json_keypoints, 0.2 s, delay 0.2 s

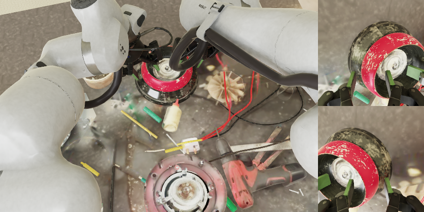R 710 -137 62, -1 34 -94, 0 -94 -34, 55. L 715 -18 64, -1 -34 -94, -1 -94 34, 54. Camera 136 103 973, 45 -12 -88, -26 -96 0
{"right": {"points": [711.2, -177.3, 175.2, 710.4, -101.5, 74.9, 710.5, -172.0, 49.6]}, "left": {"points": [715.4, 22.8, 177.1, 714.4, -53.1, 77.0, 714.8, 16.7, 51.6]}}

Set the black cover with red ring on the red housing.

{"right": {"points": [713.9, -177.7, 176.0, 713.3, -101.8, 75.9, 713.4, -171.6, 50.5]}, "left": {"points": [715.2, 22.3, 178.6, 714.7, -53.0, 78.1, 714.6, 16.5, 53.2]}}
